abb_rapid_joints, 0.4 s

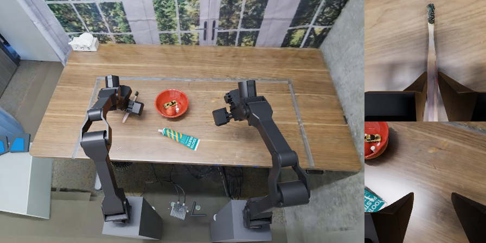R joints 9 90 71 -40 -6 -9, 388 -172 152, 49 18 -85, 34 -94 -1, 52. L joints 9 125 89 -31 10 23, 491 297 16, 40 -11 -91, -27 -96 0, 12. Camera -96 2 934, 49 3 -87, 3 -100 -1
T_ROB_R: MoveAbsJ [8.8,90.2,71.5,-40.2,-6.0,-9.3], vmax, fine, tool0;
T_ROB_R: g_MoveTo 51.9;
T_ROB_L: MoveAbsJ [8.7,124.8,88.5,-31.4,9.8,22.5], vmax, fine, tool0;
T_ROB_L: g_MoveTo 11.6;

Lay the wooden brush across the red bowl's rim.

T_ROB_R: g_MoveTo 52.8;
T_ROB_L: MoveAbsJ [8.7,123.3,90.3,-34.8,9.7,23.1], vmax, fine, tool0;
T_ROB_L: g_MoveTo 0.0;
